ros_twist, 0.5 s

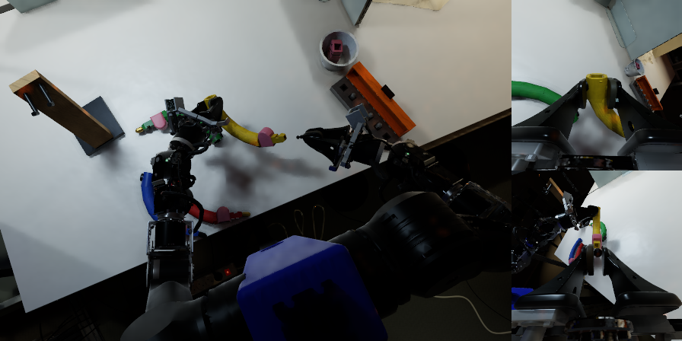R 222 -172 184, 68 68 -28, 43 -68 -60, 12. L 393 -9 129, 62 -65 -44, -37 -74 56, 30. Camera 93 12 919, 14 -6 -99, -41 -91 0

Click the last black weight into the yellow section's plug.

right_twist: {linear: {x: -0.003, y: 0.006, z: 0.002}, angular: {x: 0.01, y: 0.00, z: 0.02}}
right_gripper: {position: 0.000}
left_twist: {linear: {x: 0.000, y: 0.000, z: 0.000}, angular: {x: 0.00, y: 0.00, z: 0.00}}
left_gripper: {position: 0.000}
